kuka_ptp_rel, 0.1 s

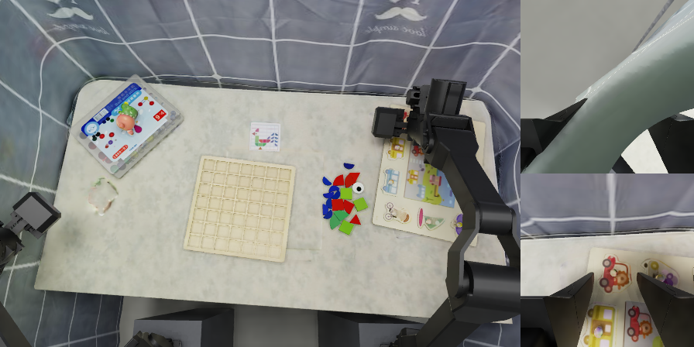R joints -7 116 78 -16 0 -1, 500 -292 42, 58 -7 -81, -11 -99 1, 50. L joints 48 82 73 -62 0 0, 209 465 167, 23 26 -94, 75 -67 0, 60. Camera 123 18 851, 30 3 -95, 1 -100 -3

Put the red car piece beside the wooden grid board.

R: PTP_REL {A1 0.06, A2 0.83, A3 0.27, A4 0.54, A5 0.04, A6 0.06}
R: GRIP(30.4)
L: GRIP(60.1)
